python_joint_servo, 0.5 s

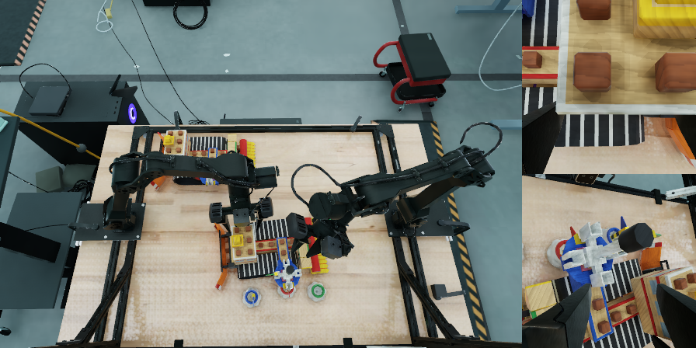R joints 15 82 70 -37 -14 -68, -138 -91 217, -42 53 -74, 17 84 51, 46. L joints 6 116 95 -68 31 90, -48 63 121, -49 -6 -87, -10 99 -1, 78. Camera -304 19 1016, 43 -1 -90, -1 -100 0
right.servo_j([0.255, 1.430, 1.214, -0.647, -0.248, -1.179])
right.gripper.move(0.046)
left.servo_j([0.099, 2.030, 1.653, -1.190, 0.537, 1.571])
left.gripper.move(0.078)

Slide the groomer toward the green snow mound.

right.servo_j([0.292, 1.318, 0.988, -0.503, -0.063, -1.883])
left.servo_j([0.141, 2.041, 1.771, -1.331, 0.542, 1.624])
left.gripper.move(0.080)
